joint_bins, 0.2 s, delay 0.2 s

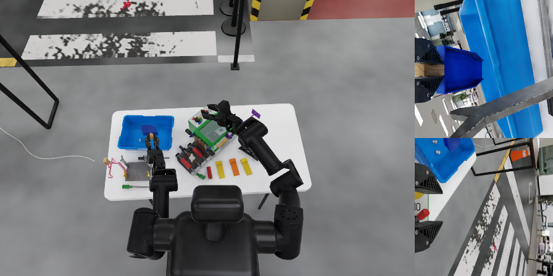R joints -48 -20 40 -84 -39 39 10, 679 37 270, 64 64 -42, 71 -71 0, 43. L joints 2 2 3 -114 162 -35 -6, 564 349 162, 93 28 -23, -19 92 33, 18. Camera -93 15 1377, 47 1 -88, 1 -100 -1

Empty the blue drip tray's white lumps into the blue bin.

128 117 136 114 134 129 133 99 126 134 120 128 117 122 128 7
